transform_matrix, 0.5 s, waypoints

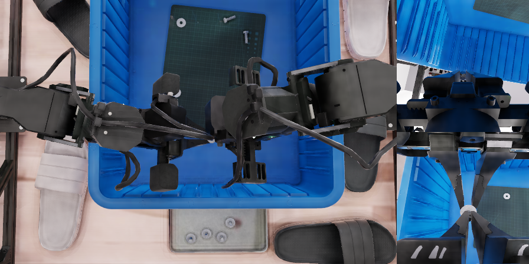R -83 -26 231, -15 58 -80, 98 2 -17, 3. L -86 -3 213, -9 -87 -48, 98 0 -18, 10. Camera -118 -7 861, 6 2 -100, 0 -100 -2
right matrix: 0.083 0.985 -0.154 -0.083 0.816 0.022 0.578 -0.026 0.573 -0.173 -0.801 0.231; gripper: 0.003
left matrix: -0.153 0.984 -0.088 -0.086 0.488 -0.002 -0.873 -0.003 -0.859 -0.177 -0.480 0.213; gripper: 0.010

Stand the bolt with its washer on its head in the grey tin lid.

right matrix: 0.082 0.985 -0.150 -0.082 0.815 0.020 0.579 -0.026 0.574 -0.170 -0.801 0.231; gripper: 0.000
left matrix: -0.152 0.984 -0.088 -0.086 0.476 -0.005 -0.879 -0.003 -0.866 -0.176 -0.468 0.213; gripper: 0.028
